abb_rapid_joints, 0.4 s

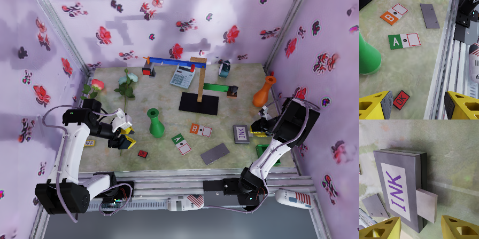R joints -36 113 72 -74 -30 -41, 254 -392 44, 1 62 -79, -4 -78 -62, 37. L joints -1 63 62 -85 50 68, 160 179 225, 5 -76 -65, -94 -25 22, 50. Camera -188 -22 942, 51 1 -86, -2 -100 -2
T_ROB_R: MoveAbsJ [-36.2,112.7,71.5,-73.6,-30.3,-41.1], vmax, fine, tool0;
T_ROB_R: g_MoveTo 36.6;
T_ROB_L: MoveAbsJ [-0.6,62.6,62.1,-85.4,50.1,68.0], vmax, fine, tool0;
T_ROB_L: g_MoveTo 49.9;

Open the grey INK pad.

T_ROB_R: MoveAbsJ [-34.4,112.9,67.9,-67.7,-31.5,-38.8], vmax, fine, tool0;
T_ROB_R: g_MoveTo 35.7;
T_ROB_L: g_MoveTo 49.8;
